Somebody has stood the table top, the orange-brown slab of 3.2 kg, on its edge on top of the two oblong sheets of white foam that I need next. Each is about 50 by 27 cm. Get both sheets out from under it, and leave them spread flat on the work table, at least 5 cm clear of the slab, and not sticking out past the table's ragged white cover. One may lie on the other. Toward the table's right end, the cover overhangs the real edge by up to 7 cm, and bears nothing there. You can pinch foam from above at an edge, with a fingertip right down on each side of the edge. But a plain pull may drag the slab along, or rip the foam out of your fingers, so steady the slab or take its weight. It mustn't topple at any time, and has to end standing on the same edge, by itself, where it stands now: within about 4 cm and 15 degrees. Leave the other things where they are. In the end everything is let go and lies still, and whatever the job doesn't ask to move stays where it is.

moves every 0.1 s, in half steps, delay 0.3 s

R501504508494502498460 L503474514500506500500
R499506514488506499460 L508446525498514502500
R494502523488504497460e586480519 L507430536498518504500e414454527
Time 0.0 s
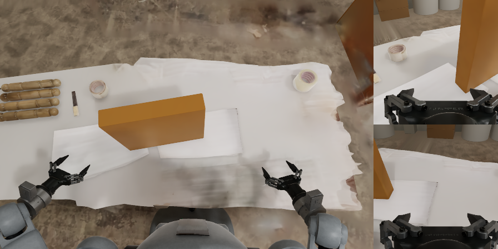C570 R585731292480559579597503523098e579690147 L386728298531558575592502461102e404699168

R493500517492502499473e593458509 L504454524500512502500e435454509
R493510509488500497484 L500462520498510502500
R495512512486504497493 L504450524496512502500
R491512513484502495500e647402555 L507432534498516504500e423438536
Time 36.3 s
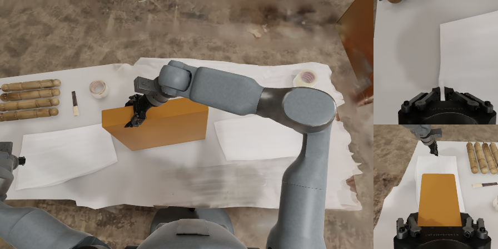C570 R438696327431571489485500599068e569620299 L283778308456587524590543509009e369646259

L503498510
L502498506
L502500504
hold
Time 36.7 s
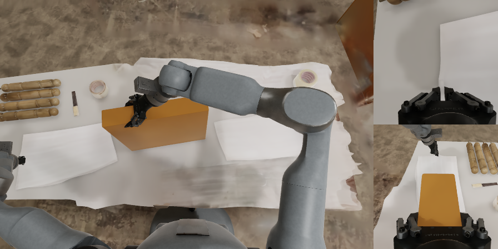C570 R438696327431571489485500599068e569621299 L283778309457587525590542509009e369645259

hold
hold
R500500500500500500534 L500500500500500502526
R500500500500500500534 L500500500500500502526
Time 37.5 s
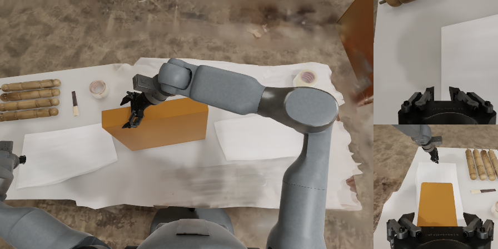C570 R437692328429569489485499599099e570620299 L283778309456586525590543509033e369645260

R504508498
R502506498
hold
hold
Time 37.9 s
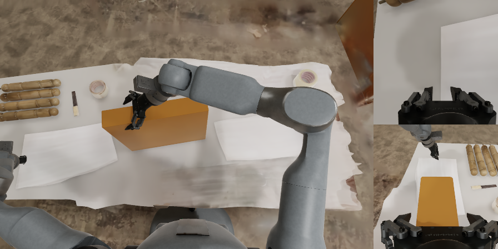C570 R438695328430571489485500599101e569620299 L283778309456586525590543509033e368645259

R516472503 L502472498
R533442505 L506444496
R541420511 L507432489
R539416509 L513438485
R539420507 L515440489
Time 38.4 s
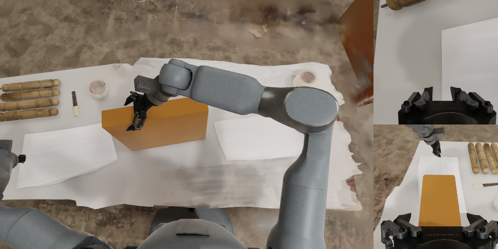C570 R441691328431572489485501599101e571618298 L283772311456586526590544509033e367640257

R539420509 L515438489
R523450506 L511468489e489472461
R506478504e505480490 L508496493e492496477
R500496498e498486494 L505508492
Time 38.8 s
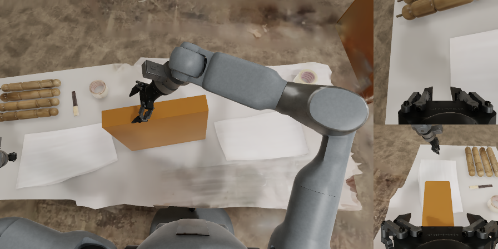C570 R450675329431571489485500599101e577610294 L284756309456586526590544509033e364628248

hold
hold
R498496500
hold
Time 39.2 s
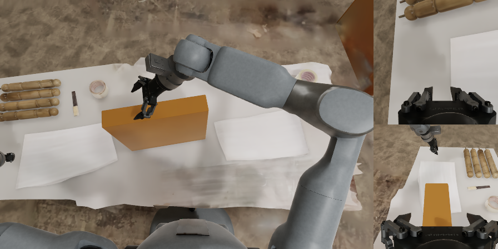C570 R450673329431571489485500599101e579607293 L285757308456586526590543509033e363626245

hold
hold
hold
hold
hold
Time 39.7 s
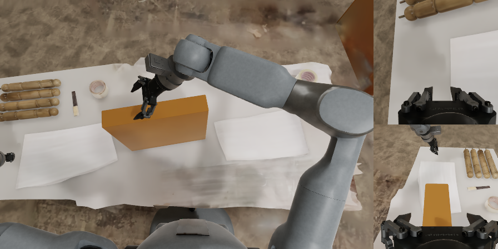C570 R450673329431571489485500599101e579607293 L285757308456586526590543509033e363626245

hold
hold
hold
hold
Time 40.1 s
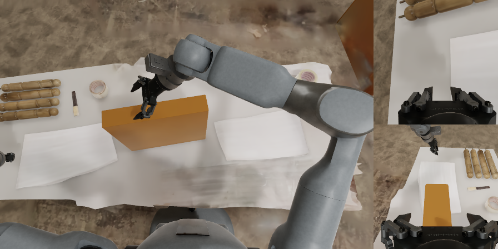C570 R450673329430571489485500599101e579607293 L285757308456586526590543509033e363626245

hold
hold
hold
hold
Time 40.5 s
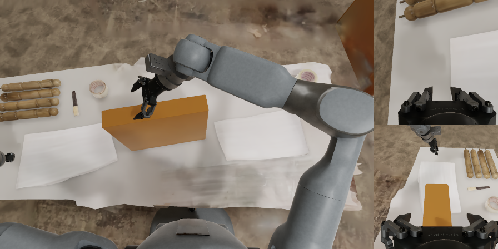C570 R450673329430571489485500599101e579607293 L285757308456586526590543509033e363626245

hold
hold
hold
hold
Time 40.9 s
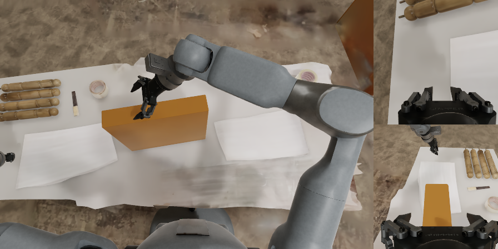C570 R450673329430571489485500599101e579607293 L285757308456586526590543509033e363626245

done
